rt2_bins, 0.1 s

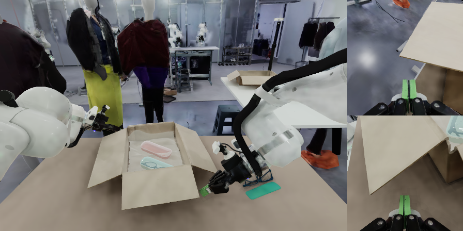R 372 -102 46, -13 81 -57, 93 -10 -35, 0. L 805 294 32, 29 -82 -50, -74 -52 42, 0. Camera -103 -29 558, 90 4 -43, 3 -100 -3

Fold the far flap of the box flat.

0 126 136 128 128 128 128 255 130 120 128 128 128 128 254
